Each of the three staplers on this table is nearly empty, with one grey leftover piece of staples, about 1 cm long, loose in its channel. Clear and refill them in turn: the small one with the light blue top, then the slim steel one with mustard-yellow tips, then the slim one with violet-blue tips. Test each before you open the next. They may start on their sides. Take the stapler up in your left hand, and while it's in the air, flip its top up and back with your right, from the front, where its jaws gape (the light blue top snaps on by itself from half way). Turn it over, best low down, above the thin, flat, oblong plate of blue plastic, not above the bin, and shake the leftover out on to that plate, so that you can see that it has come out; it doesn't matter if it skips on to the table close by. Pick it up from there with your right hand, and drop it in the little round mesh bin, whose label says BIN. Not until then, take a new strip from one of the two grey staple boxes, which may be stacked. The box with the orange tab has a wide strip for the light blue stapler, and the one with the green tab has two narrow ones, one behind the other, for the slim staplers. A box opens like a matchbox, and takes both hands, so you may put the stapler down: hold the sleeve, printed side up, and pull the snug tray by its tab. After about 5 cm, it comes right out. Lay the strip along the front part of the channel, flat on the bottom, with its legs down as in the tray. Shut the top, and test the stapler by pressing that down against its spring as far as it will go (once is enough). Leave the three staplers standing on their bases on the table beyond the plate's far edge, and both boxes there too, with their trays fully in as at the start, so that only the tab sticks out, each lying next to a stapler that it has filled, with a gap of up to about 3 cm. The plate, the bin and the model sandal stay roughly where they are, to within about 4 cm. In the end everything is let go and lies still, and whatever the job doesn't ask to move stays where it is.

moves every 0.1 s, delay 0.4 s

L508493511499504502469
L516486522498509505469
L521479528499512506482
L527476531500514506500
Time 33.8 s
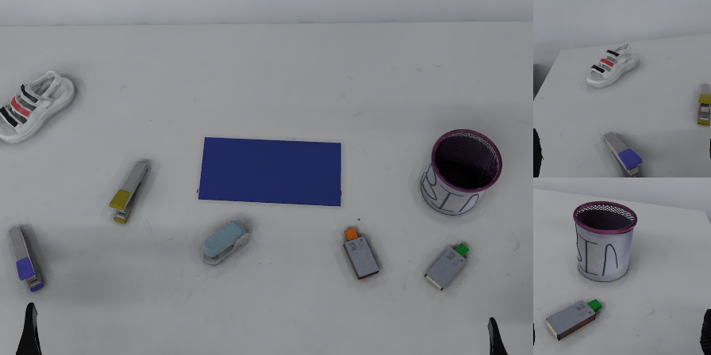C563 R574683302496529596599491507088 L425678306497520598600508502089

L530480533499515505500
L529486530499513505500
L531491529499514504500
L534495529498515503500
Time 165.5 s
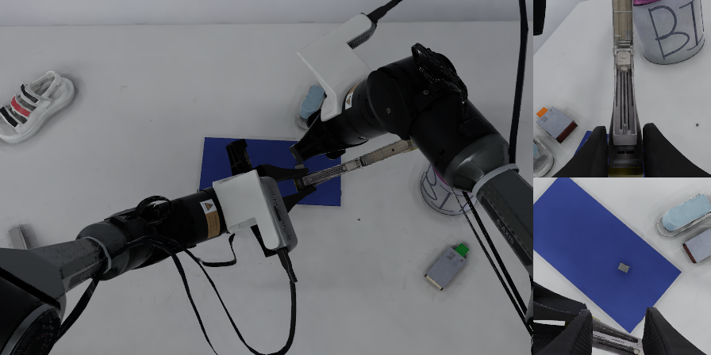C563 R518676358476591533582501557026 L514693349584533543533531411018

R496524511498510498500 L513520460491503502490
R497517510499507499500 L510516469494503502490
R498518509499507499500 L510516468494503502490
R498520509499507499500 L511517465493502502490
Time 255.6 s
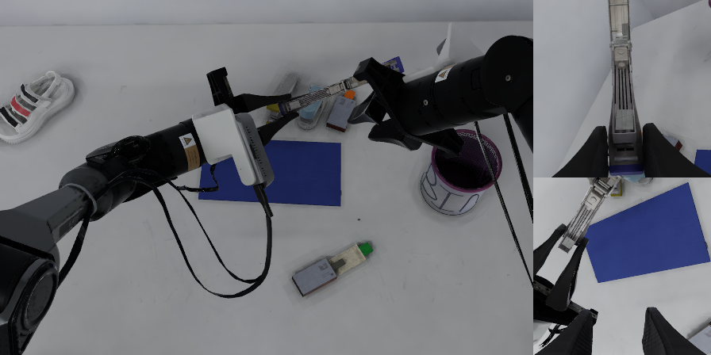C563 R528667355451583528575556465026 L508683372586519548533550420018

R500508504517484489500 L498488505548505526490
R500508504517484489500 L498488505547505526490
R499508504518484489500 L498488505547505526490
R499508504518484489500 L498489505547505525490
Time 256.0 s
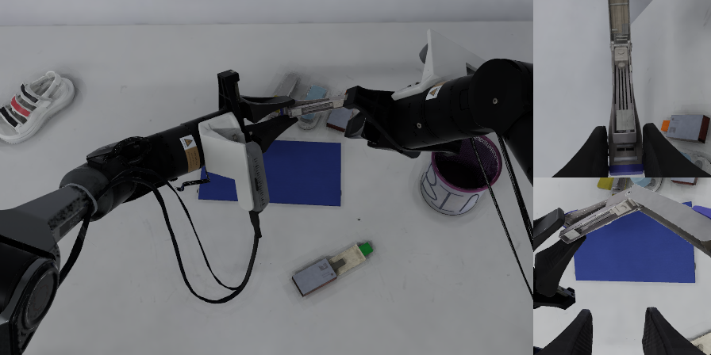C563 R528670353455583532585551488026 L509683371586519547510585448018

R500508504518484489500 L498489505547505526490
R500508504518484489500 L498489505547505526490
R500508504518484489500 L498489505546505526490
R499508505518484489500 L498489505546504526490
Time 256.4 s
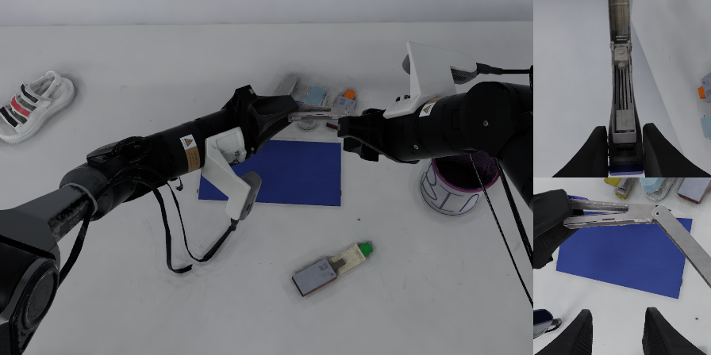C563 R527673352457583535590542512026 L509683371586519547479598498018

R499508505517484490500 L498489506547504526490
R499507505516486491500 L498493504532503518490
R499505505513489493500 L498496503516501509490
R498503506512491495500 L498498502504499503490
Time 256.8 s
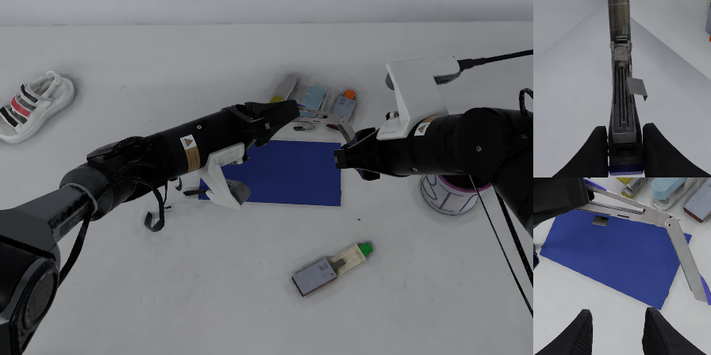C563 R527675350458582539589529534026 L509683371587519546457576549018

R498502506511493495500 L498499501
R498504506512491494500 L498497502
R499505505514489493500 L498496502
R499504505512491494500 L498495502
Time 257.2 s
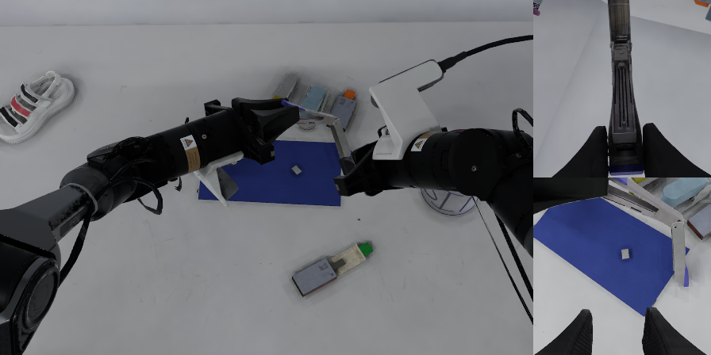C563 R527678349458581542584516552026 L509683371587519546451546574018

R499502507509495497500 L498495502
R499500508506499499500 L498495502
R499500508504500499500 L498495502
R500500508504501499500 L498495502
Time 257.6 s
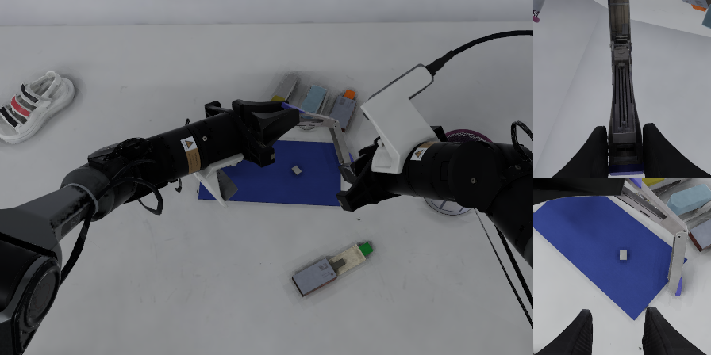C563 R527679348458579545578506563026 L509684370587520546451545574018

R500500508503501500500 L498495502
R500500507503501500500 L499495502
R500502504 L500495501
R500502502 L500497501
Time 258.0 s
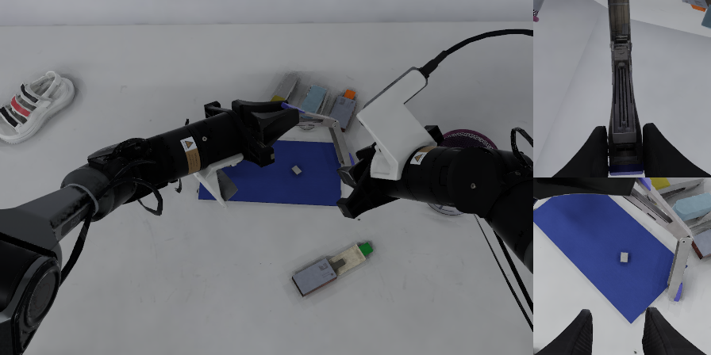C563 R526680348457578546575503566026 L509684371587520546450546574018

R500503501 L500498501
R500503500
R500502500
hold
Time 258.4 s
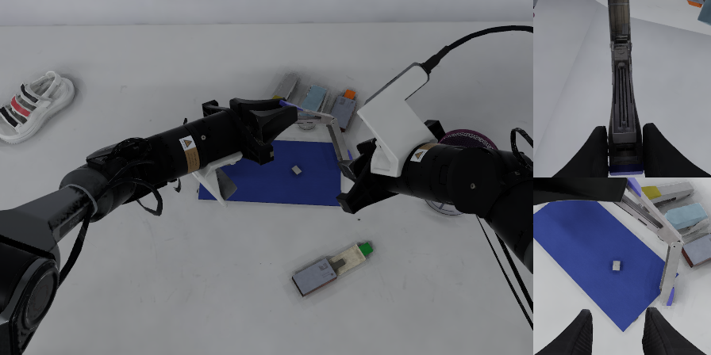C563 R526679350458576549576500565026 L509683371586520547449546573018

hold
hold
L500499500485497492490
L500499500470495483490
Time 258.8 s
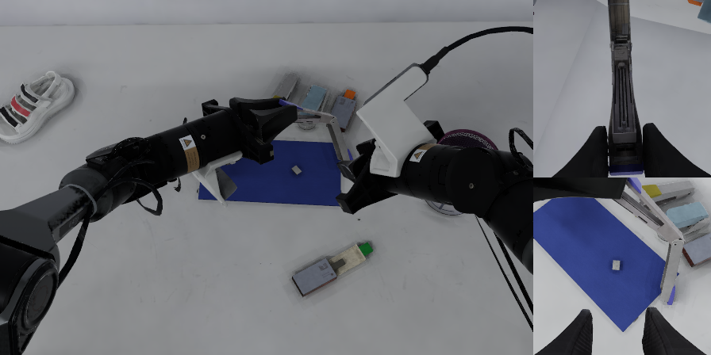C563 R526679350458576549576500565026 L509683371586520548449546573018

L500499500459493476490
L501499499455492474490
L501499499455493473490
L501499499455493473490
L501499499455493473490
L502499498455493473490
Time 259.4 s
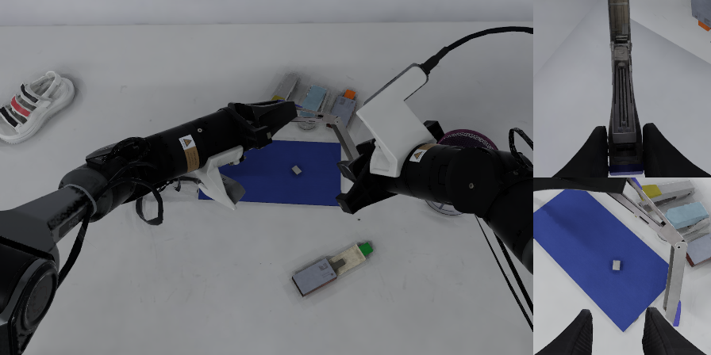C563 R526679350458576549576500565026 L508683372585520548455574549018

L502499498455493473490
L503499498455493473490
L503498498455493473490
L502498498455493472490
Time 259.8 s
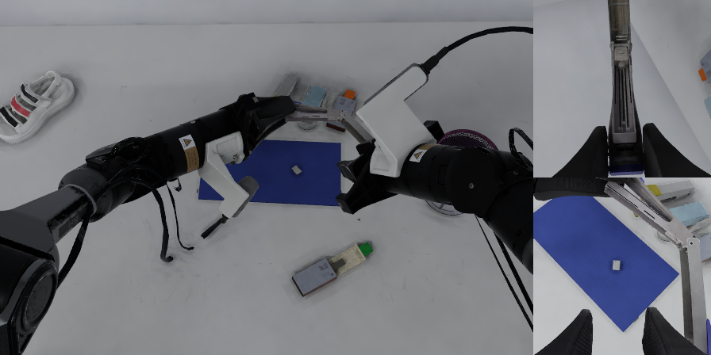C563 R526679350458576549576500565026 L508683372585520548477597499018

L502498498455493472490
L502497498455493472490
L506504485466495482490
L510510472478498491490
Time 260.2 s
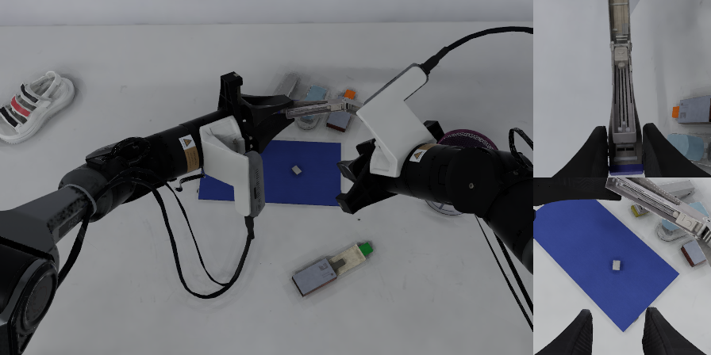C563 R526679350458576549576500565026 L508683372585521549508586449018

L512516463486500499490
L511514471492501501490
R495492503496501497500 L510516472492501502490
R491483507493501494500 L510518469492501502490
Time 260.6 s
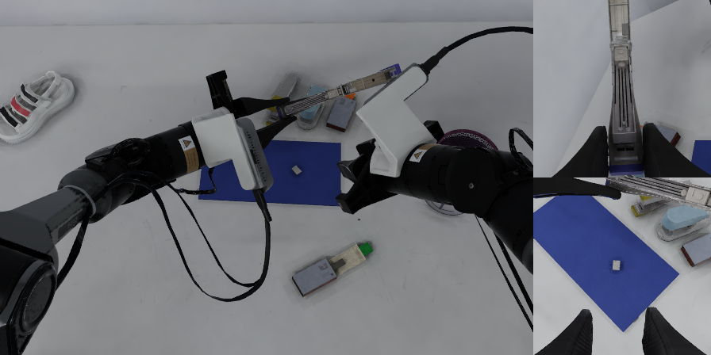C563 R526679350458576549576500565026 L508684370585522548533550420018

R489475509490502492500 L510522463490501503490
R493479507492501492500 L510518468492502503490
R495487507492502491500 L510518468492502503490
R494493509492503490500 L510519465492501503490
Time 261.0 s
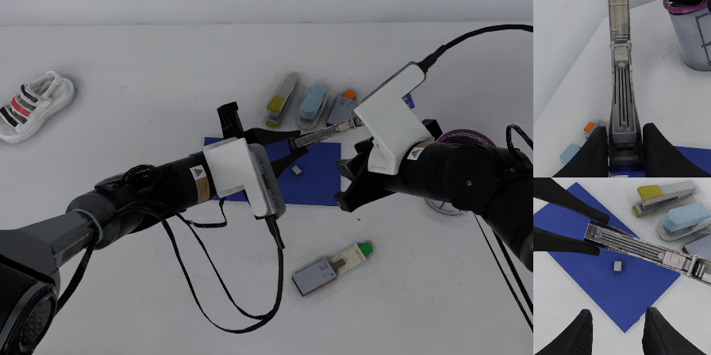C563 R525678351458578547576501565026 L511688360585527546533540415018

R493495512491503489500 L512522460490501503490
R497495509493503491500 L509519468493502503490
R497508509496503493500 L509518468493502503490
R496519511498503495500 L510519465492503503490
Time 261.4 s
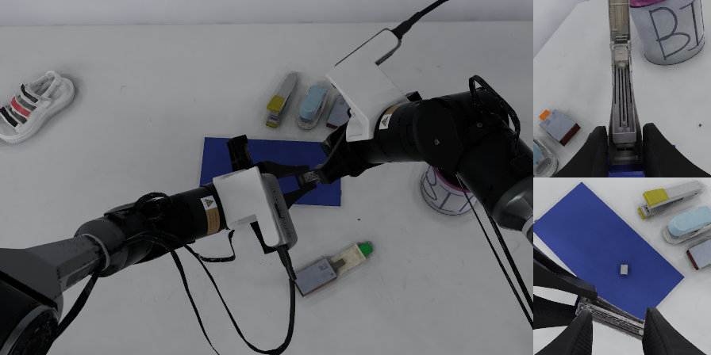C563 R521673354465585539577502564026 L514693350584534543532533411018

R495527515499503495500 L512522459490503504490
R497518513501502497500 L509519467493503503490
R497518512500502497500 L509519467493502503490
R497521511499501496500 L510520464492502503490
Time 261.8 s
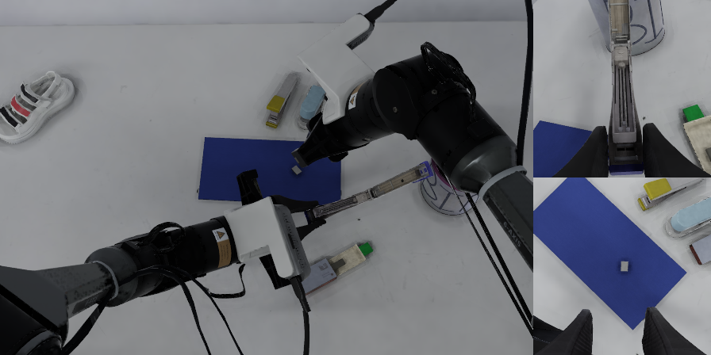C563 R517676357473591531578501563026 L517697339583540540532525409018

R496528511498502495500 L512522458491503504490
R499518508500501496500 L508518468494503504490
R498518509500501496500 L508518469494503503490
R497517509500501496500 L508518468493502503490
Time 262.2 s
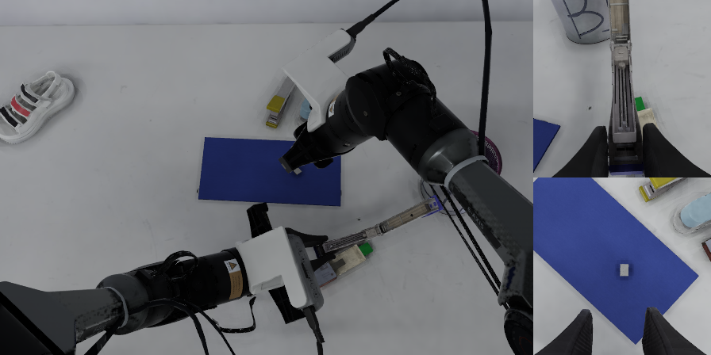C563 R515687360477593527579502561026 L520701329582545536532516407018

R497520509499502496500 L509518466493503503490
R498517508499502496500 L508518468494503503490
R500507507 L505514477496503503490
R501496506 L504516482497503502490
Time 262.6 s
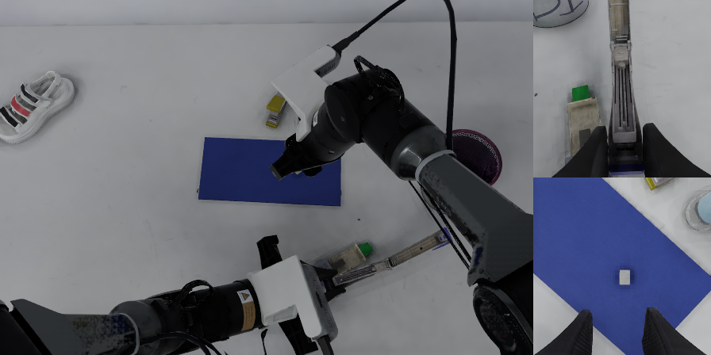C563 R513698361481596523580502560026 L522705319581549532532509406018

R502490505 L503519485498503502490
R503487505503500499500 L502518487499504502490
R503487505 L502519490500504502490
R503488504 L502518492501505501490
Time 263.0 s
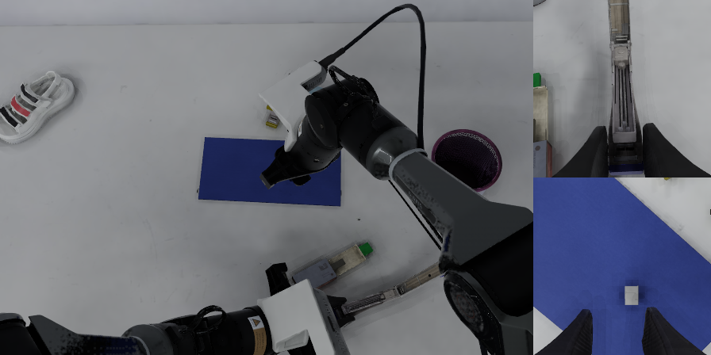C563 R511708362484597518581502559026 L525708312580552530533503406018

R503489503 L502519492502505501490
R504488503 L502516492502505501490
R504487503 L501512493502505502490
R503486503 L502509494502504502490
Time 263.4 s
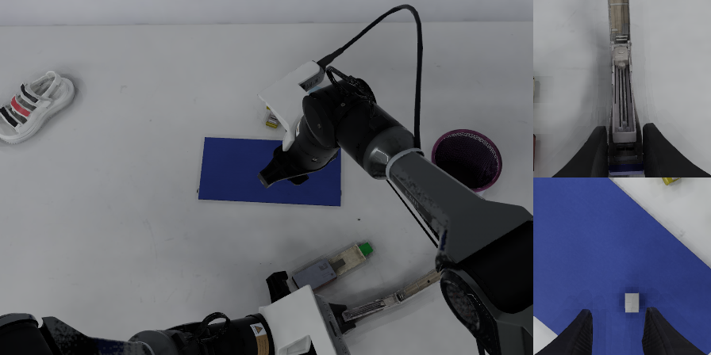C563 R511709363484597519581502559026 L525710310579553530535500406018

R503486503 L502508494502504501490
R504486503 L503507495502504501490
R503487502 L503506495502505501490
R503489501 L504505495502505501490
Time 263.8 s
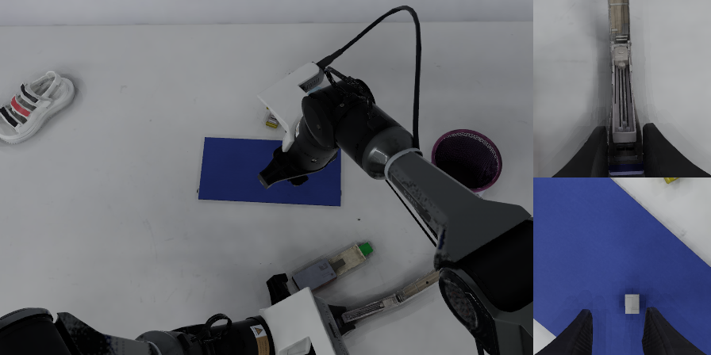C563 R511709363484597518581502559026 L525712310580553530536500407018

R502491501 L504506495502505501490
R501495500 L504506495502505501490
L504506495502505501490
L504506495502505501490
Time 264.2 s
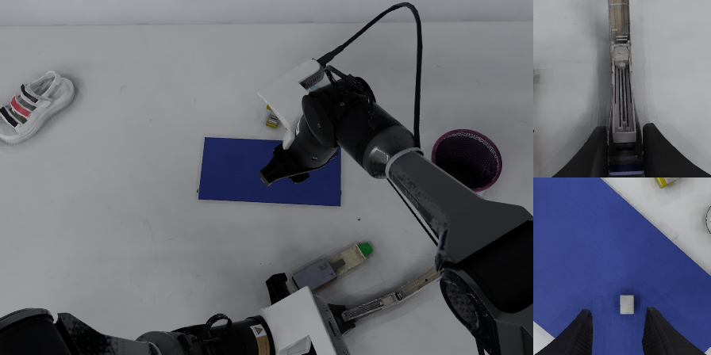C563 R511708364485597520581500559026 L525712311579552531537499407018

L504506495502505501490
L504504495502505501490
L503502496502504500490
L502500498502502500490
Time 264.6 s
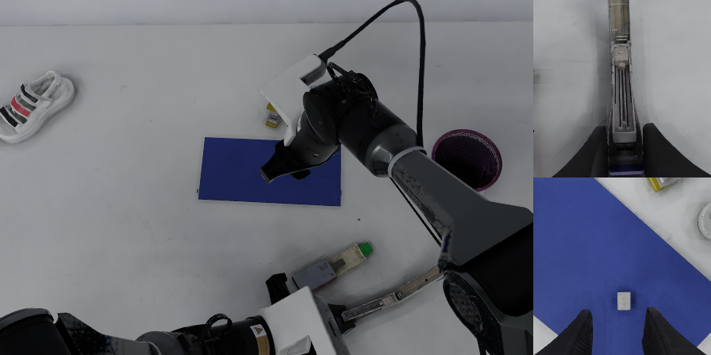C563 R512706364485597521581500559026 L525713311579553531537499407018

hold
hold
hold
hold
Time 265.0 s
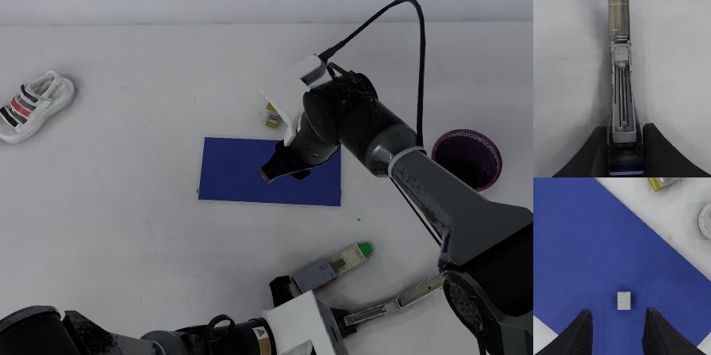C563 R512706364485597521581500559026 L526714310580553528533501406018

hold
hold
hold
hold
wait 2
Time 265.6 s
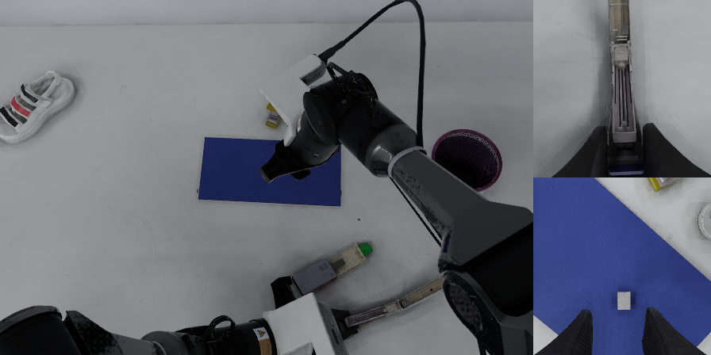C563 R512706364485597521581500559026 L526714309580553528532501405018

hold
R500509502
R501517504500499501500
R500522506
R500526506
R500526504498499500500
R500524503
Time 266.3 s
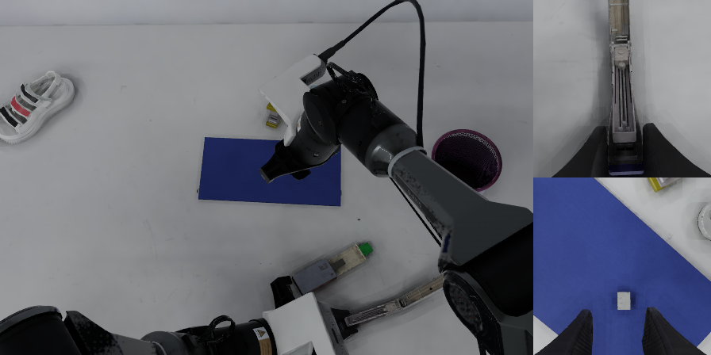C563 R511706364485597521581500559026 L526714310580553529533501406018

R500517502
R500511502
R500507502
R500506502
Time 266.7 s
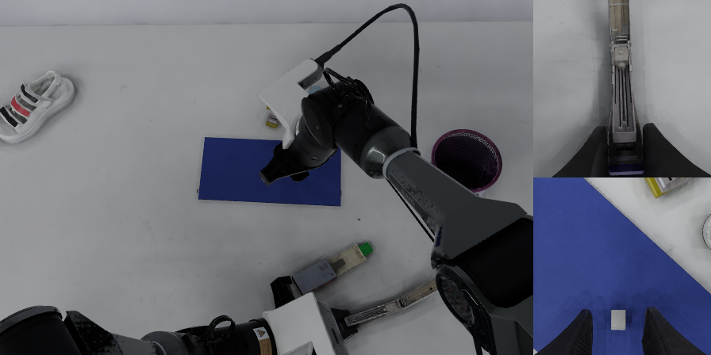C563 R511712366485597521580499561026 L526714310580553529533501406018

R501506501500500501495
R501506501500500501495
R501505501499500501492
R501505499499501500492
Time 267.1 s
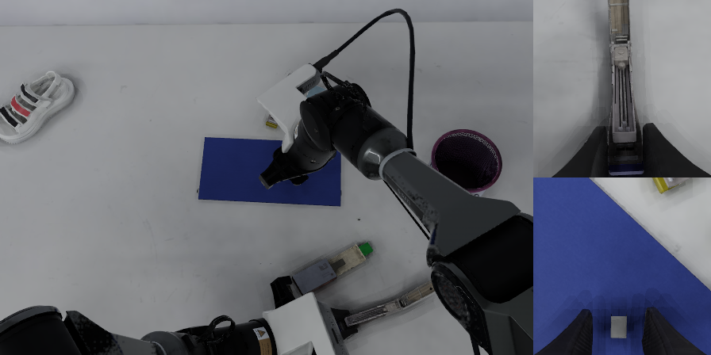C563 R511714366485597521579499561026 L526714310580553529533501406018

R501504499499500500492
R500501499500500500493
R500500499500500500495
R500500499500500500495
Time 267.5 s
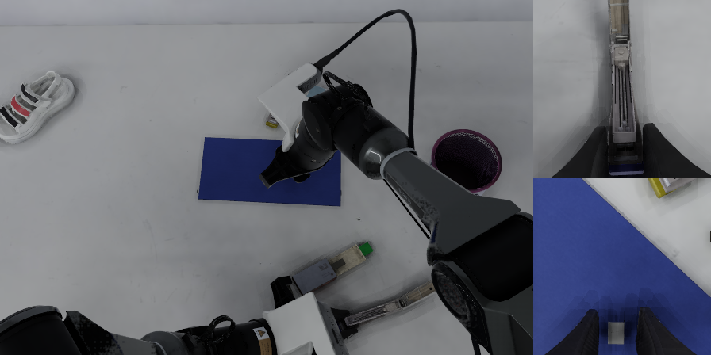C563 R511714366484596521579500561017 L526714310580553529533501406018

R500500499500500500495
R500500499500500500495
R500500499500500500495
R500500499500500500495
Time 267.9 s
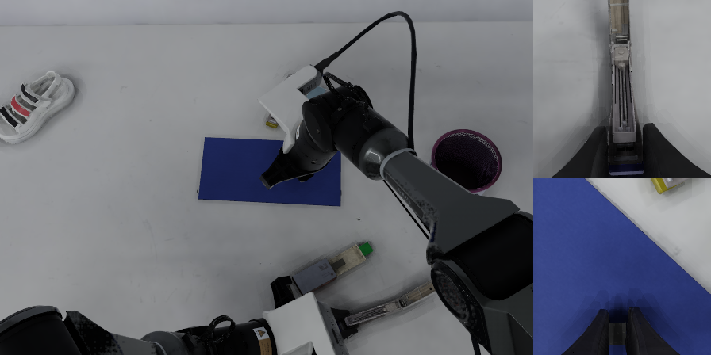C563 R511715366484597520579500561007 L526714310580553529533501406018

R501492499500500500506
R501484498
R502477497
R502471498
R501476500
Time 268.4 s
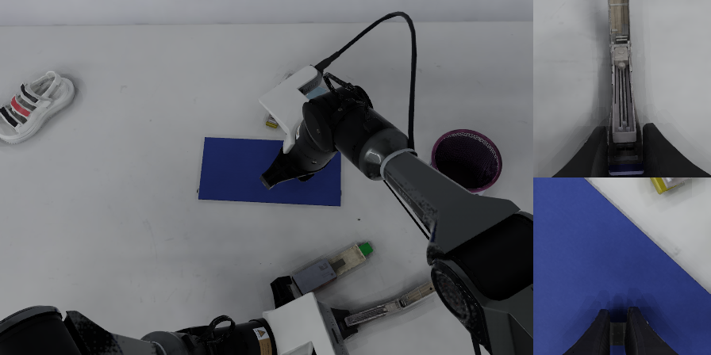C563 R511715366484597521579500561007 L526714310580553529533501406018

R500483502
R500489502
R500491502
R500491502
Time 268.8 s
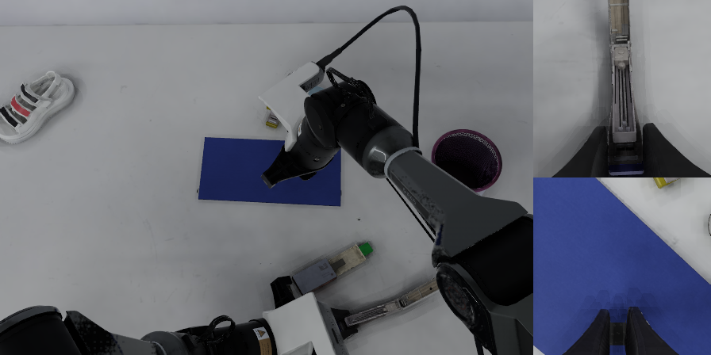C563 R512711365484597519579501561007 L526714310580553529533501406018

R499491502
R499493502
R500495502
R500498501
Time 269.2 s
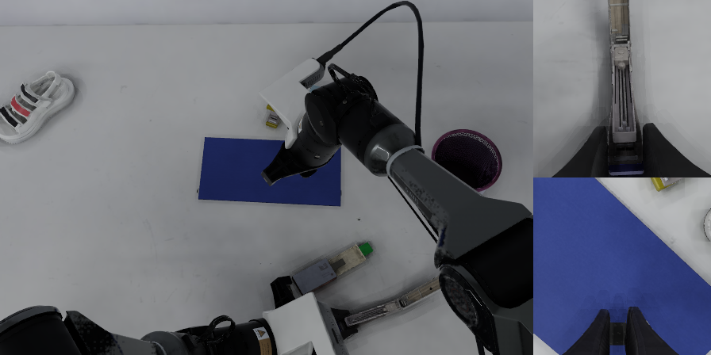C563 R512709365484597519579501561007 L526714310580553529533501406018

hold
hold
hold
R512491499500503500500 L500500500500500500518
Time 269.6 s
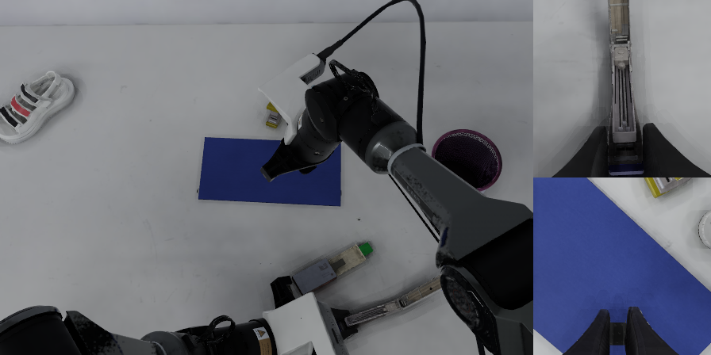C563 R512708365484597520579501561007 L526714310580553529533501406018

R523481497501507500500 L500500500500500500518
R530477496501509500500 L500500500500500500512
R534477495501510500500
R536479494501509499500
R534482493501508499500
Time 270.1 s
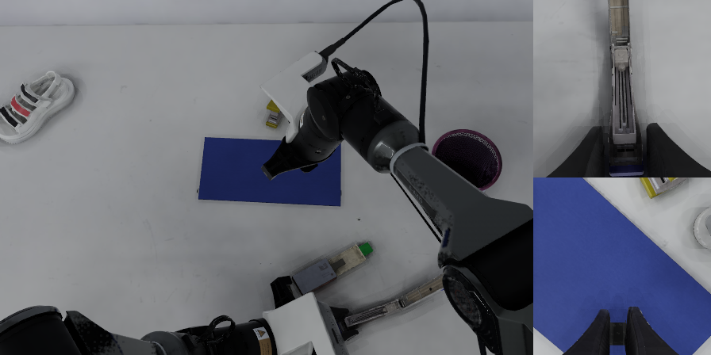C563 R513706365484596521580501559007 L526714310580553529533501406027

R535483494500509499500 L499495499
R536483494500509499500 L497490498
R534485494500509499500 L496488498
R538492495501510499500 L494489497
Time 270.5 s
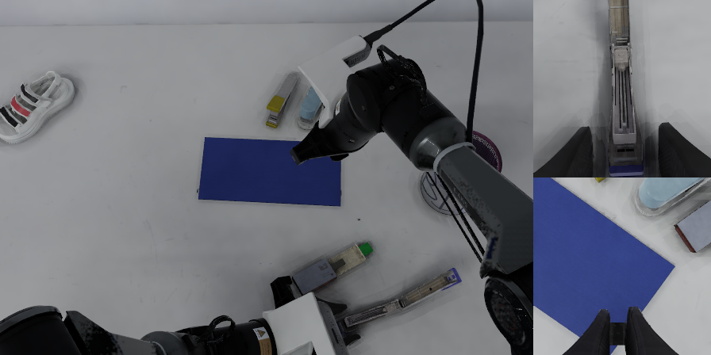C563 R523695364484595525587501550007 L526714310580553529533501406034

R541499495501511499500 L493491496
R541504497501511499500 L492492495498501502500
R541510499502512499500 L493497496498501502500
R540514499503512499500 L494502497498500502500
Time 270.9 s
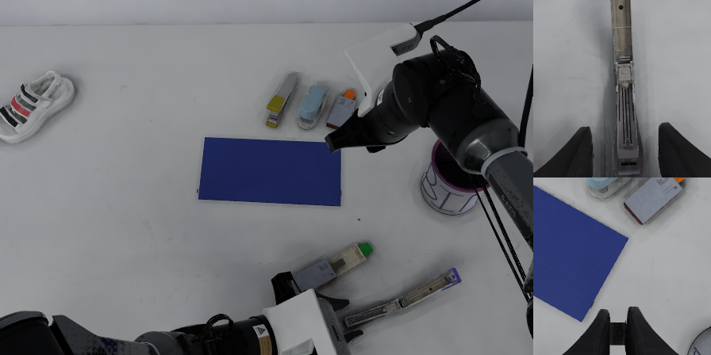C563 R534687363486595529591501540007 L526709310581550530533502406034

R538516499502511500500 L495506498498500503500
R527515501502507500500 L495506499498499503500
R523513501501505499500 L495506499
R519512500501505499500 L496505499
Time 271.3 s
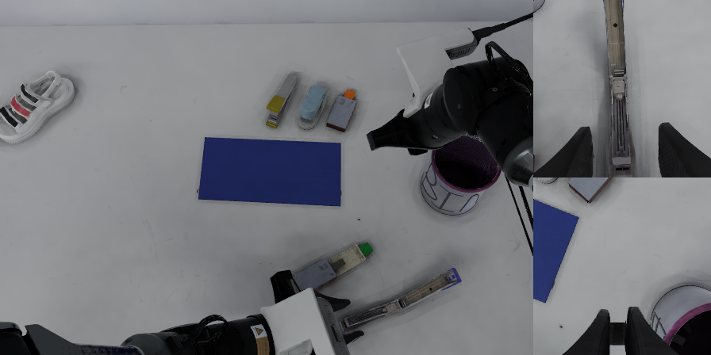C563 R547685360490594532596501528007 L526705309582550528532502405034

R519512499501505500500 L496504500
R517512499501504500500 L497503500
R514512500500503499500 L498502500
R511512500500502499500
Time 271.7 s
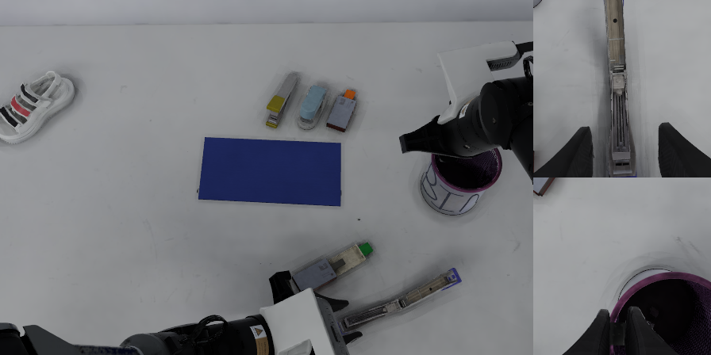C563 R556687359493593535598500518007 L525706309581551528532502405034

R509512501500502500500
R509511501500502500500
R509511501500502500500
R507511501
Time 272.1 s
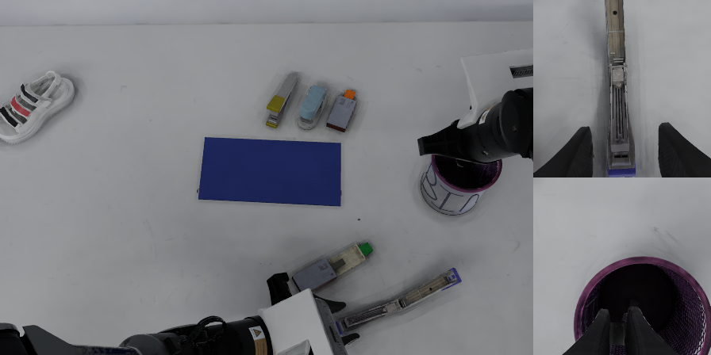C563 R562687358495593536599501513007 L525707308580553528532501405034

R504511501
R502511502
R500511502
R499511502
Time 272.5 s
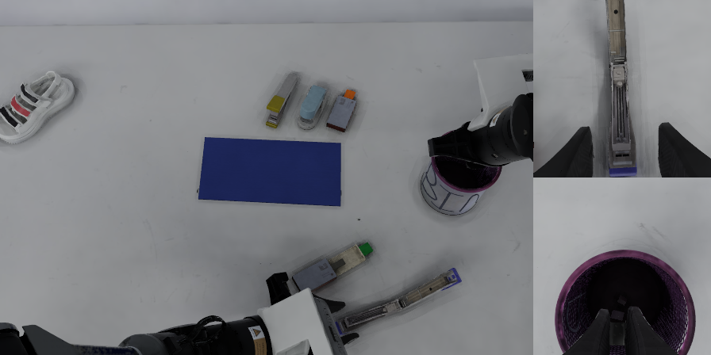C563 R565687358496593537600500510007 L525707308580553528532501405034

R499511502
R499511502
R499510502
R499509502
R500507501
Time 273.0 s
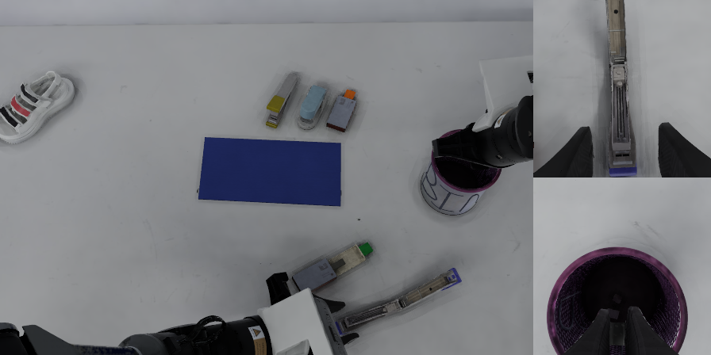C563 R566687357496593538600500509007 L525707308580553528532501405034

R500504500
hold
hold
hold
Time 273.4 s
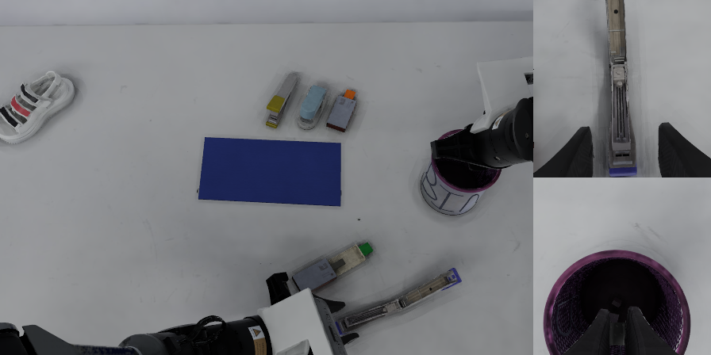C563 R566689358496593538599500510007 L525707308580553528532501405034

R500500500500501500519 L490493509501498498525
R500500500500501500519 L480486517501496497525
R500500500500501500512 L473480524501494496514
L483483517501496496500
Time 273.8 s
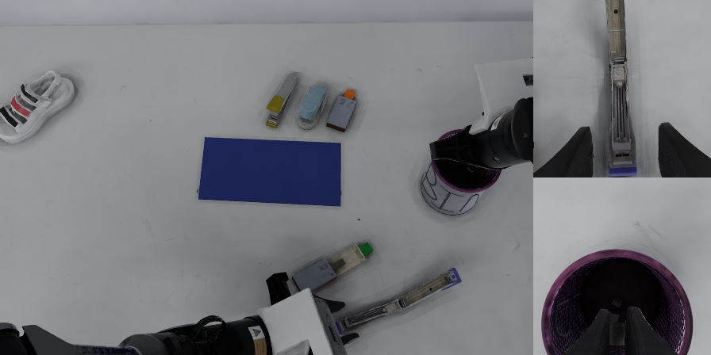C563 R566690358496593537599500510007 L525707308580553528532501405034

L482494517501496495500
L478505520501495495500
L472510525501494495500
L481510518501496496500
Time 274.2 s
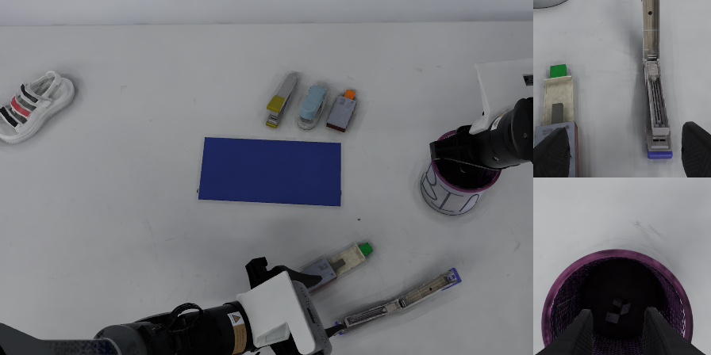C563 R566690358496593537600500510025 L518703314579551533537502407059

L491507508
L499504501
R496494497499503501495 L501503500
R493488495497506502495 L502502499
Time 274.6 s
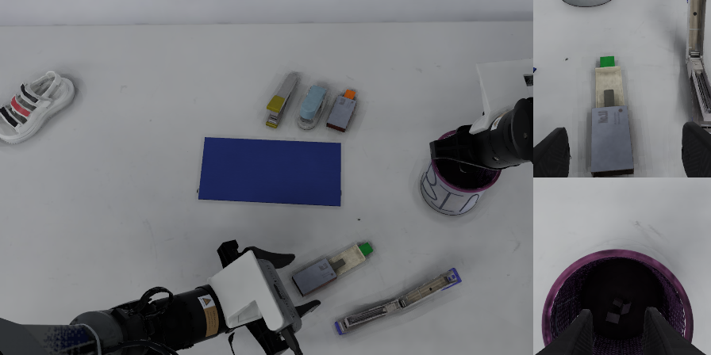C563 R566690358496593537600501509025 L510703321579547539544500410059

R488489490495512504494 L502503499
R484491487494516506500 L502503500
R482494485494519506500 L502502500
R482493485494519506500
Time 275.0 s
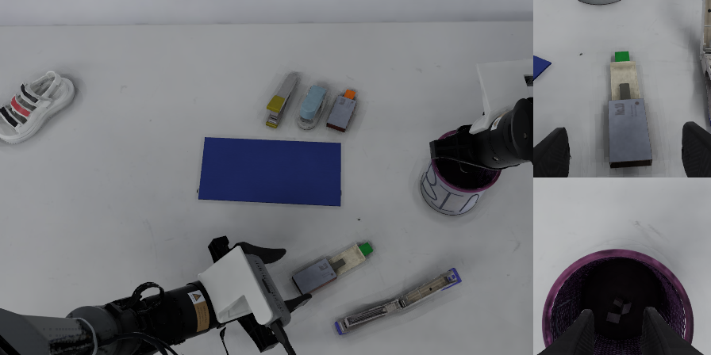C563 R565690358496593536600502507023 L509704322580546539544500410059

R483493485493519506500
R483492484493519506500
R484493483493520506500
R483494483492520506500
